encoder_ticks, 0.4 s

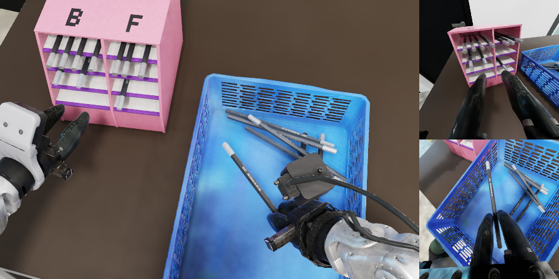R joints -49 -36 39 -9 65 65 -3, 308 -21 101, 36 51 -78, 78 -63 -5, 7. L joints 4 55 6 -2 -48 15 -8, 346 278 129, 95 -13 -28, -12 -99 3, 24. Camera 77 0 730, 43 14 -89, 30 -95 0
1492,1636,2491,1940,2790,2786,2010,7,2094,2679,2122,2022,1500,2221,1956,24

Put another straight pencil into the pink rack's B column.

1441,1544,2578,1922,2659,2654,2251,0,2120,2724,2122,2035,1480,2173,1732,24
